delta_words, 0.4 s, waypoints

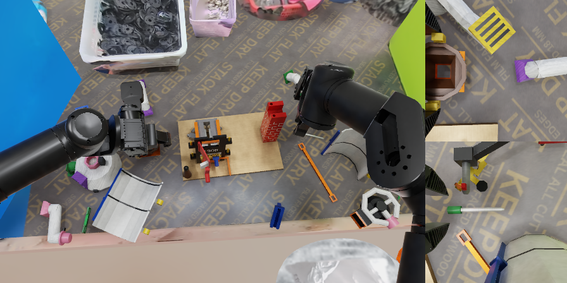R 256 832 436, 0 100 2, -25 2 -97, 35. L -180 826 372, -3 97 26, 99 0 13, 89. Camera 873, 0 91 42, 100 0 0

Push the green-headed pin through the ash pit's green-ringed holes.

R left 2 down 24 away 1 tipaway 0 open 1 L right 0 tipaway 0 close 41
